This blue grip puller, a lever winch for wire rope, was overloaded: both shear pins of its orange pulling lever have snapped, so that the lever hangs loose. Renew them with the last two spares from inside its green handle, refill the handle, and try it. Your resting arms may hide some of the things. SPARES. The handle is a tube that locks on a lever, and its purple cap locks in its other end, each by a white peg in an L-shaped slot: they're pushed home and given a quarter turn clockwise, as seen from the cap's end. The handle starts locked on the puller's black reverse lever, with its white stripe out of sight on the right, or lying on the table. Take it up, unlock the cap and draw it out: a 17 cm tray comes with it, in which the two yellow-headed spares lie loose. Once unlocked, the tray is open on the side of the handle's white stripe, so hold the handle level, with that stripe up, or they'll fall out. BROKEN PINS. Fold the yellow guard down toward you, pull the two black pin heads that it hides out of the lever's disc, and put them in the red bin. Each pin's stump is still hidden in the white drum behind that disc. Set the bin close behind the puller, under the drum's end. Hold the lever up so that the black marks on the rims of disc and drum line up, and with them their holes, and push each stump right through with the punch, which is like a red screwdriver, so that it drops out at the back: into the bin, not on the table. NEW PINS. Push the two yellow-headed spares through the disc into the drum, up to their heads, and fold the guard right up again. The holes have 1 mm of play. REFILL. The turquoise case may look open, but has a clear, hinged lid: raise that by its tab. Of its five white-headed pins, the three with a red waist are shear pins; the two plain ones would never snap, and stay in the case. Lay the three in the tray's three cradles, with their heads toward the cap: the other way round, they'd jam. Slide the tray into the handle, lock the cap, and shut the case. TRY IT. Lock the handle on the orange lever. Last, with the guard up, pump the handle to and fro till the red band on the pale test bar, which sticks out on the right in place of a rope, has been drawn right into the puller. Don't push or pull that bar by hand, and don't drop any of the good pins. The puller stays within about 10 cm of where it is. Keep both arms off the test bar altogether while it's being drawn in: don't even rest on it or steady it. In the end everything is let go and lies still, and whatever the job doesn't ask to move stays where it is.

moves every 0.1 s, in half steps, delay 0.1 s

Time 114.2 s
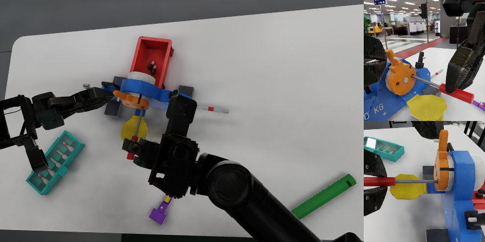C572 R434691283440574530573566484016e535647206 L426677311588534534469594487000e340614225

R502498518
R504498519
R503498512
R501498510
R501500512
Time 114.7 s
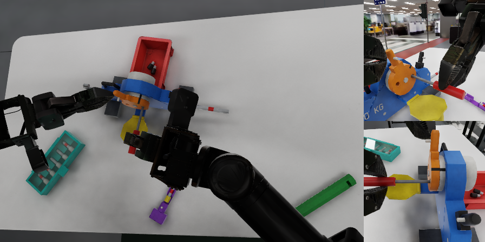C572 R435691286440574531573566484016e534646208 L426677311588534534469594487000e340614225

R502500516
R504500517
R502498516
R502500516
R502500516
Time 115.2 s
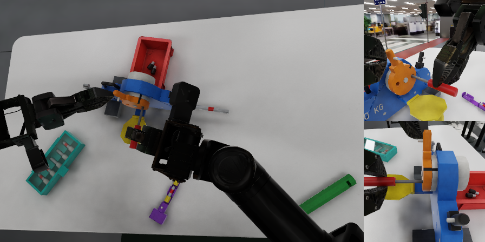C572 R436690289440574531573567484016e534645210 L426677311588534534469594487000e340614225

R502500516
R502500516
R502500514
R501500508
R499500508
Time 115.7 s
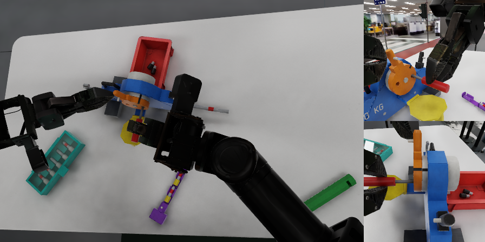C572 R437690293440574531573567484016e533643212 L426677311588534534469594487000e340614225

R501502512
R502502514
R502500514
R502500514
R500500516
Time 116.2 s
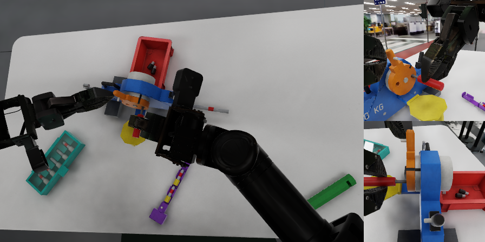C572 R437690296440574531573567484016e532642214 L426677311588534534469594487000e340614225

R502502516
R501502512
R501500506
hold
hold
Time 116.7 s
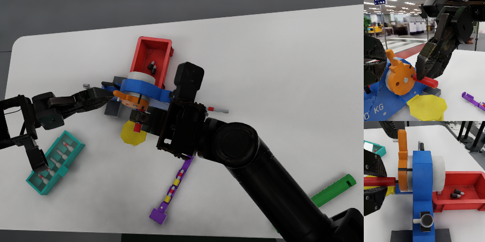C572 R438690299440574531573567484016e532642215 L426677311588534534469594487000e340614225

hold
R491502471
R486502444
R482500427
R484500428
R484500426
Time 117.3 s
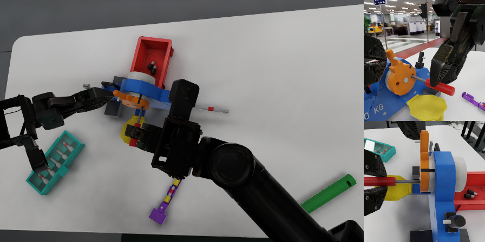C572 R435690286440574531573566484016e534645209 L426677311588534534469594487000e340614225

R484500426
R525496426496500481490
R563494427490500461490
R599494447490504461490e536488484
R617502463492506469490e553476480
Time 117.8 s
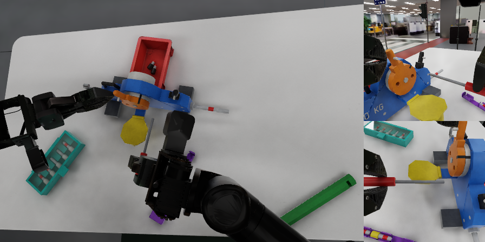C572 R444690268457586526585549480016e541646201 L426677311588534534469594487000e340614225

R641514486491510475490
R641516496490510479490
R645520501492510479490
R643520500492510479490
R643522498490512479490e567436482
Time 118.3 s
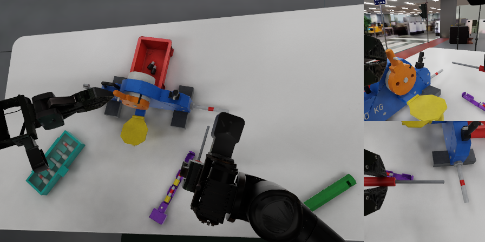C572 R479694266476595521591529470016e556637195 L426677311588534534469594487000e340614225

R645522501490512479490e562432483
R647522501492510479490
R645522499492510481490
R647520499490512479490
R647520499490512479490
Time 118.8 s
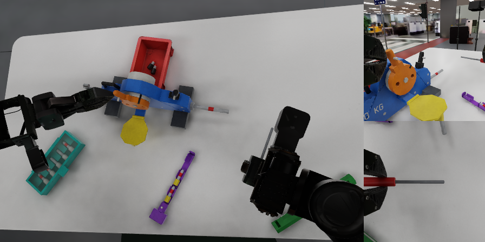C572 R515700265495599514591510460016e567624191 L426677311588534534469594487000e340614225

R623540500492510483490
R602562502494510485490
R555564496495504491490
R517554494e493508505
R498530496500500502519
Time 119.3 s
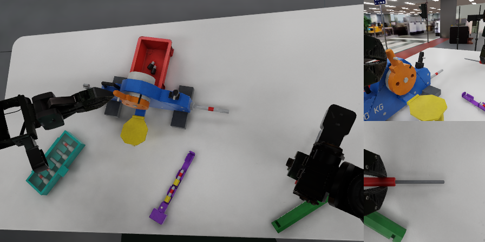C572 R534712265505599510590500456016e569622190 L426677311588534534469594487000e340614225

R504510498500502500519
R506500501500502498517
R506502501500500498507
hold
hold
